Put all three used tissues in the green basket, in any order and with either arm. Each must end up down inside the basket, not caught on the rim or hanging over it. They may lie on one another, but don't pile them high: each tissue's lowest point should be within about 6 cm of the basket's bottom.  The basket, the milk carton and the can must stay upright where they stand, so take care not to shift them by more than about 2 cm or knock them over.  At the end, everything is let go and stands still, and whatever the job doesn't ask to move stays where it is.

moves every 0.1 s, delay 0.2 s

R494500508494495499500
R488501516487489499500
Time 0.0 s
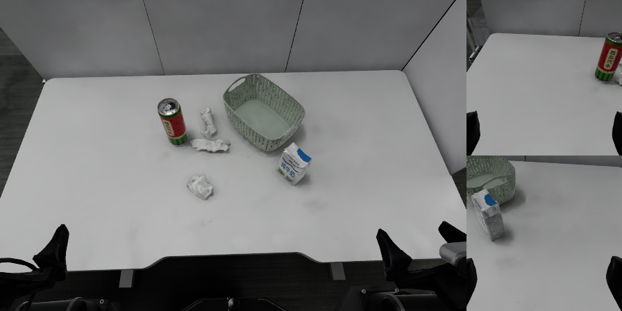C562 R574614277492547588599497511100 L422605272491544589599499511100

R482500523484485497500
R478497527484484496500
R476497530486485494494
R471498530486483493494
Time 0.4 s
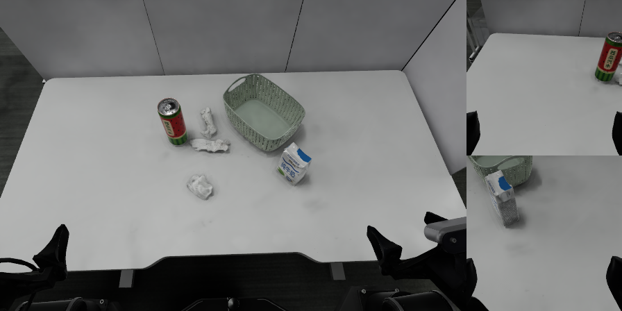C562 R570616281483561577597498523100 L422605272491544589599499511100

R466500530487483493494
R465502529488485492500
R473501523493490494500
R471502521494491495500
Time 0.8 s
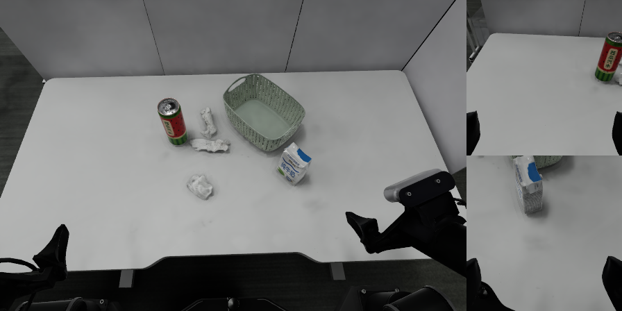C562 R560617289475576560591496542093 L422605272491544589599499511100

R468503521493490494500
R465504522493490494500
R462505522493490494492
R460507520494491494492
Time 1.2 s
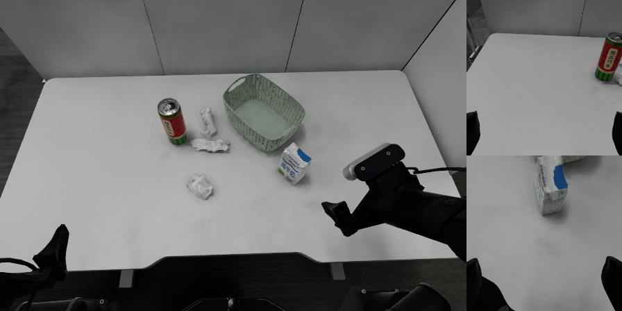C562 R550619295474584548584495553092 L422605272491544589599499511100

R459508520494491494500
R470506515496494496500
R470507514496494497495
R466508513496494496495
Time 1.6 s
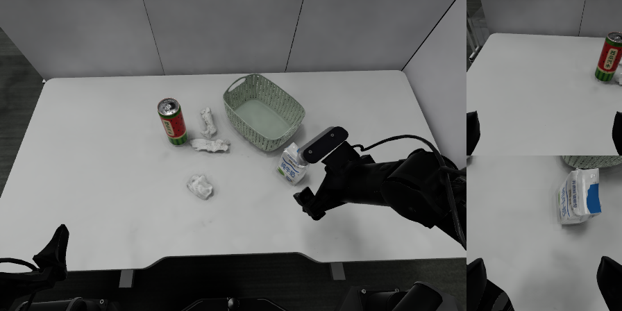C562 R538623301477590537578494563085 L422605272491544589599499511100

R460511514495494495500
R469509510496496496500
R471510509496497496500
R469512509495496496500
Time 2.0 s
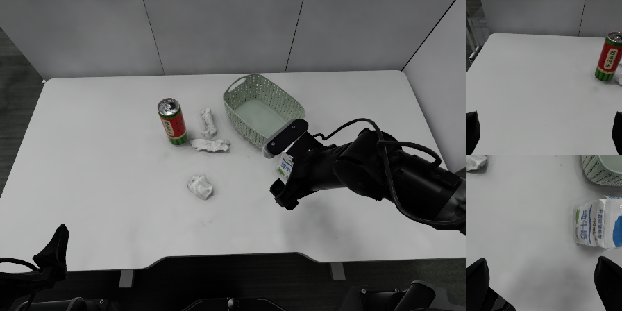C562 R528625304478592531573494568081 L422605272491544589599499511100

R463514510494496495500
R471512507496497496500
R471512505496498497495
R468514505495498497495
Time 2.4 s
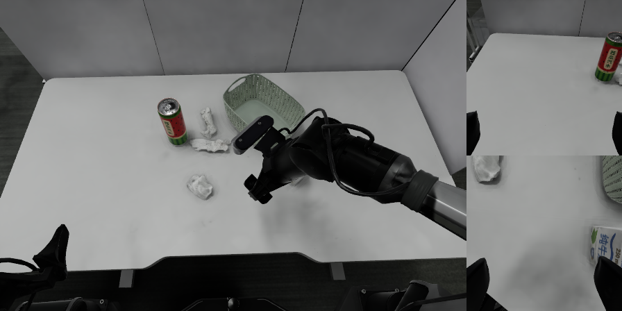C562 R517630307481595526570495571081 L422605272491544589599499511100

R463516507495498497500
R471513504495498497500
R471514503496499498500
R468515503495499498500
